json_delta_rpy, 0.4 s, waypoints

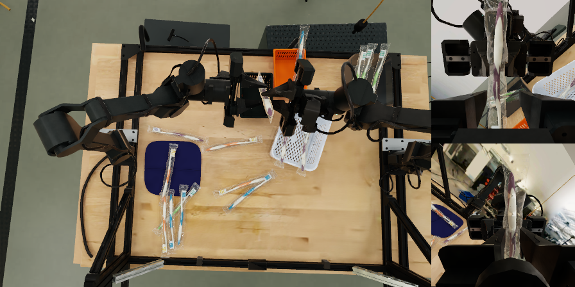R 126 37 281, 1 100 5, 71 -5 70, 17. L 144 42 253, -2 -100 -5, -72 5 -70, 42. Camera -48 154 873, 10 0 -100, 3 -100 0

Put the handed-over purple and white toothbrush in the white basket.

{"right": {"position": {"x": -30.1, "y": -48.4, "z": -31.1}, "rotation": {"roll": -23.2, "pitch": -0.3, "yaw": 6.6}, "grip": 0.00}, "left": {"position": {"x": -14.1, "y": 85.5, "z": -33.9}, "rotation": {"roll": 16.0, "pitch": 9.9, "yaw": 6.6}}}
